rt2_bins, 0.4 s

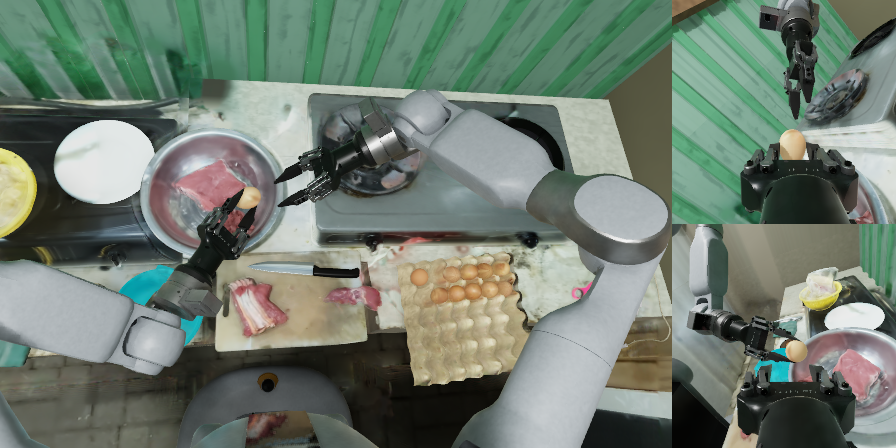R 476 -14 376, -26 83 -50, 94 11 -32, 57. L 469 47 350, 86 -49 -15, -44 -56 -70, 40. Camera 147 20 1137, 32 -17 -93, -6 -99 16

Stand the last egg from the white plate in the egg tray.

0 128 133 129 130 129 127 110 127 124 128 131 127 125 182
